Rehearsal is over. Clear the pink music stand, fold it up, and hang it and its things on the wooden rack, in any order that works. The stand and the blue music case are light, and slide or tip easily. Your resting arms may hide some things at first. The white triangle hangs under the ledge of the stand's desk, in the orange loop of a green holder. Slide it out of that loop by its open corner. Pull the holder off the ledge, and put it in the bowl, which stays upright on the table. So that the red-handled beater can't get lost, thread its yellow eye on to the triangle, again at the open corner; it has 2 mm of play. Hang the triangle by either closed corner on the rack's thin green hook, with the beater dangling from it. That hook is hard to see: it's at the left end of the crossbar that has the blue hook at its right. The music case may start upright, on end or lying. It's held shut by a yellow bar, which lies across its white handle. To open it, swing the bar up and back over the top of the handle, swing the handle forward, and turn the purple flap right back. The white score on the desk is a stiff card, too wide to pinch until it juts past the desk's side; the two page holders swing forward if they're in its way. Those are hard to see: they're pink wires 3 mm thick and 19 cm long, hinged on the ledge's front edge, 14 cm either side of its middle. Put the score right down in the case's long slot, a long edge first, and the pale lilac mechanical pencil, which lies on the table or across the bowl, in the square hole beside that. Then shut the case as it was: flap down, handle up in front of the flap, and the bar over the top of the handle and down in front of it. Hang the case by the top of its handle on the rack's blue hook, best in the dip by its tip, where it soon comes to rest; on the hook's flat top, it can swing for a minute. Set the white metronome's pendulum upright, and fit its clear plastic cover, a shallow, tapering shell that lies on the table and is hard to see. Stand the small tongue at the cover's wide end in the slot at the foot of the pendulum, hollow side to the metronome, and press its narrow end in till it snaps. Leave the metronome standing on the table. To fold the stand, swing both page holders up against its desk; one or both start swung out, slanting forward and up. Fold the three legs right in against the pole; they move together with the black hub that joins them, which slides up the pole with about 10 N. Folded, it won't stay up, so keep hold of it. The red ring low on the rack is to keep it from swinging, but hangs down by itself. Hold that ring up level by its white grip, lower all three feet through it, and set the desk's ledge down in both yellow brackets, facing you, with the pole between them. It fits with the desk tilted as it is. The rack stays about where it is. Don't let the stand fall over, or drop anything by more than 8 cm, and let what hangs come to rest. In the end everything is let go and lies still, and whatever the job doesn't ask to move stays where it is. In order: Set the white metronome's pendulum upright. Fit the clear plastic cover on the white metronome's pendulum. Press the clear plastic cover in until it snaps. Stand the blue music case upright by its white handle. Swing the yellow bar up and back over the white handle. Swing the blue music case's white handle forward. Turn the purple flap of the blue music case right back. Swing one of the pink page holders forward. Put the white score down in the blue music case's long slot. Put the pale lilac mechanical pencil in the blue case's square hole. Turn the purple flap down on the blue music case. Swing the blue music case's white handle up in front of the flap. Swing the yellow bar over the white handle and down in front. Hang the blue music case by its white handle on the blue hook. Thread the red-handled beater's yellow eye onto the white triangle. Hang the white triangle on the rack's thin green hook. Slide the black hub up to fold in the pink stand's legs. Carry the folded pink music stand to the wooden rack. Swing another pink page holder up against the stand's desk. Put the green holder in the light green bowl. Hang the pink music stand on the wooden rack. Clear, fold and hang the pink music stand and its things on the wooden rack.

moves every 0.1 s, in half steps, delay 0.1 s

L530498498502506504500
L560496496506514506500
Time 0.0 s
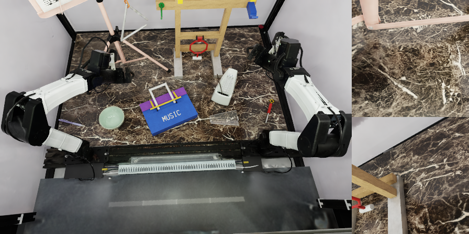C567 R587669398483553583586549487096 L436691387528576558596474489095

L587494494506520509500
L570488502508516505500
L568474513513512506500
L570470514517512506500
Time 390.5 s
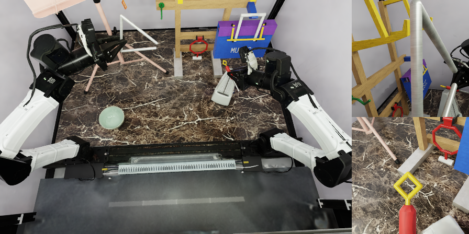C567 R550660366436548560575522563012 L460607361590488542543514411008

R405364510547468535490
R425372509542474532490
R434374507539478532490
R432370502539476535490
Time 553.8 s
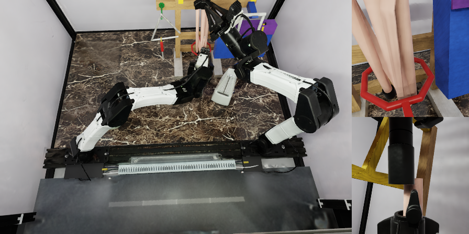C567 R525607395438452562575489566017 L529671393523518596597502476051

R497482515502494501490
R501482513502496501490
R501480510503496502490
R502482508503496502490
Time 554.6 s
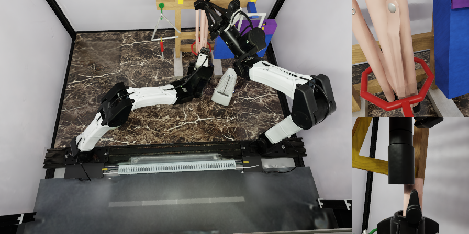C567 R525612401437457565574493567017 L529671393523518596597502476051

R504484500508494505490
R507484497510494507490
R508484495510494507490
R509486494512494508490
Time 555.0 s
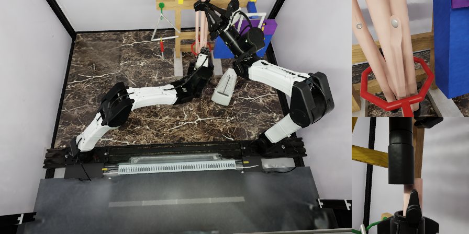C567 R526614403437458565573496568017 L529671393523518596597502476051

R510486492510496507490
R510492492510496507490
R509498494509496504490
R507500493509496504490
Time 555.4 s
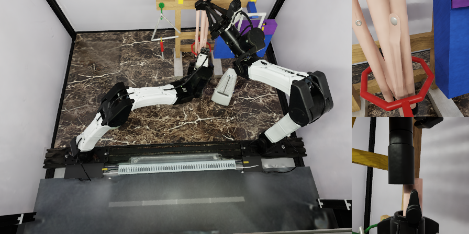C567 R527614403437457565573497568017 L529672393523518596597502476051

R504498493509496501490
R503496492509498501490
R501494491509498501490
R501494491509498501490
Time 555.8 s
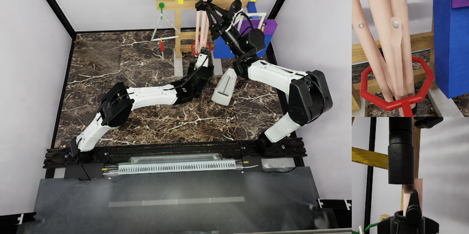C567 R527615403437456564573497569017 L529672393523518595597502476051

R501494491509498501490
R501494491507498500490
R502494494506498502490
R502496497
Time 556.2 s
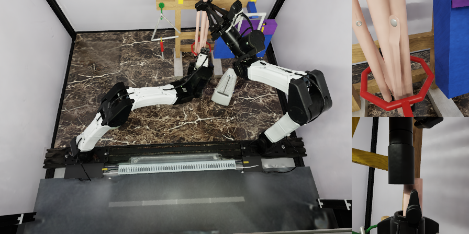C567 R527615403437454563572496569017 L529672393523519595597502476051

hold
hold
R498506503
R498508503
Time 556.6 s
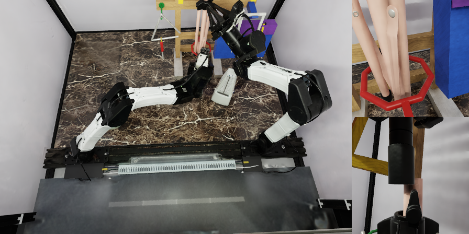C567 R528613402437451561572495570017 L529672393523519595597502476051

R500508504
R500506504
R498504503
R498504503
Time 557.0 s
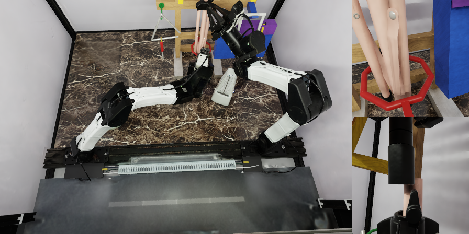C567 R528614402437452561572495570017 L529672393523519595597502476051

R500508504
R502510504
R502514504
R504514505
R505514503
R506510502501500503490
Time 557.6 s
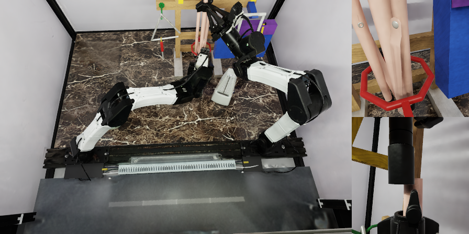C567 R528616402437453562572495569017 L529672393523519595597502476051

R506506499
R508502495503500507490
R508504495
R508506495
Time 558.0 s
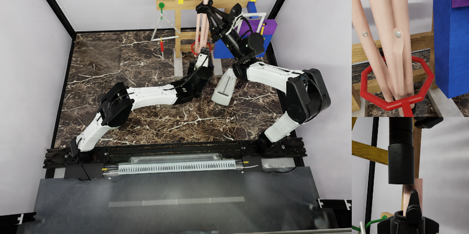C567 R528618403437454563572497569017 L529672393523519595597502476051

R506506499
R504508500
R503510499
R503512499
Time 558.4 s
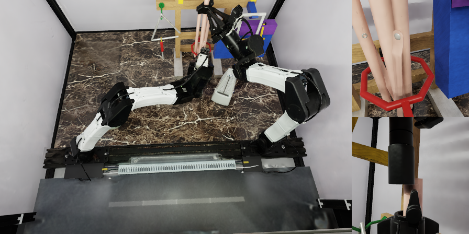C567 R529618403438452562572497569017 L529672393523519595597502476051

R503512499
R502512501
R502510501
R502510501
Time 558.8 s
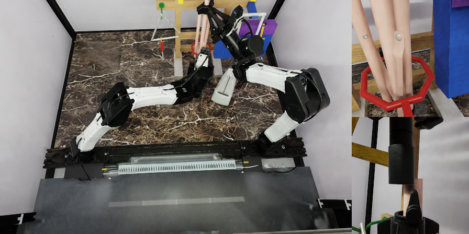C567 R529618402438451562572498569017 L529672393523519595597502476051

R502510501
R502510501
R501510503
R499510502
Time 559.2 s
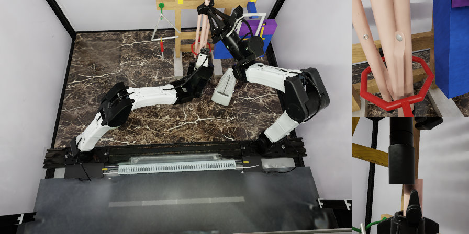C567 R529618402439451562572498569017 L529672393523519595597502476051

R499510502
R501510503
R501510503
R499510502
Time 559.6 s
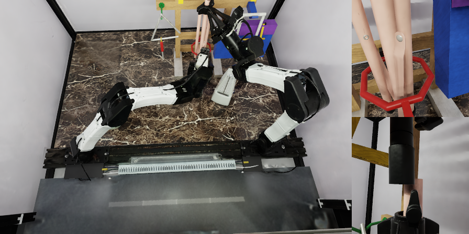C567 R529618402439450562572498570017 L529672393523519595597502476051

R499510502
R499510502499500497521
R499510502499500497521
R500510504498500496520
R487532516487498491500
R481546521480498487500
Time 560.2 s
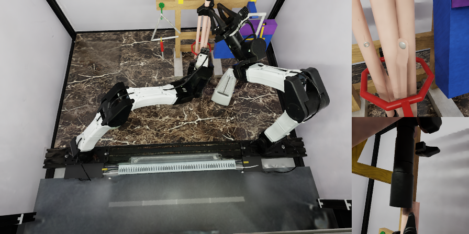C567 R532613400442443558573495568037 L529672393523519595597502476051

R480546523479498489500
R480546523479498489500
R481542521480498490500
R484538518482498491500
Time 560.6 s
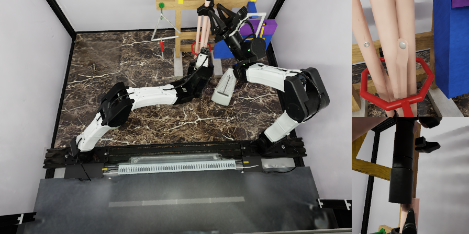C567 R531615401441445559573495568037 L529672393523519595597502476051

R495532508485498493500
R503524499490498493500
R511514490
R516498482
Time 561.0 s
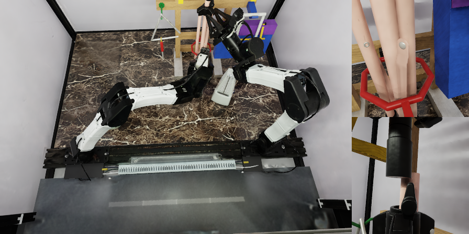C567 R530621402438452562572497569037 L529672393523519595597502476051

R527486472500500500500
R535482468498502496500
R541484462492502490500
R543486459487500487500
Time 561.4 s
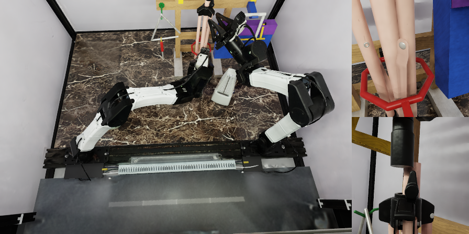C567 R533622399437456564572497570037 L529672393523519595597502476051

R548492455483500482500
R548502455476500478500
R548512455475500477500
R543520459475500477500
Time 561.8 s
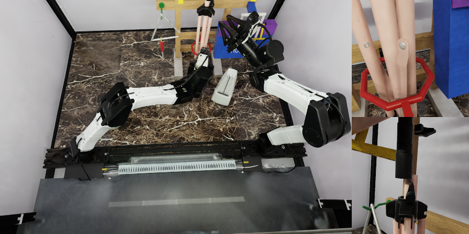C567 R541618391435463566572496569037 L529671393523519595597502476051

R536528466475498479500
R527534477476498482500
R521534485479498484500
R518528488483498489500
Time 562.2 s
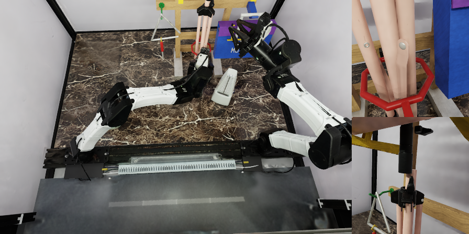C567 R547618384432474569572495569037 L529671393523519595597502476051

R515520488488498492500
R513514487492498495500
R513508487494500494500
R515504488496500495500
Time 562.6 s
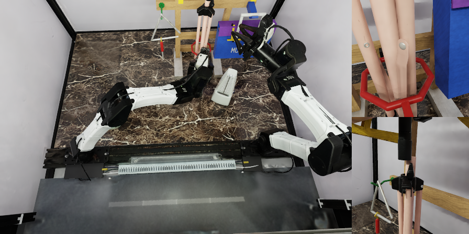C567 R550620382431481570572497570037 L529671393523519595597502476051

R516502486496500495500
R511500490
R506500494
hold
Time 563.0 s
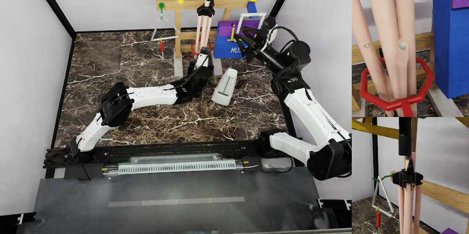C567 R552621380431484570572497570037 L529671393523519595597502476051

R503498502
R503496502
R503494502
R502494501
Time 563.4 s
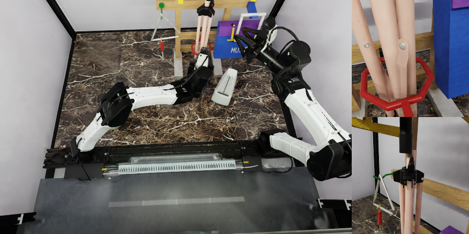C567 R552621380430485570571497570037 L529671393523519595597502476051

R500494500
R500494500
R500494500
R500494500
R500494500
R500494500
R500494500
R500494500
R500494500
R500494500
R500494500
R500494500
R500496500
R500496500
R500496500
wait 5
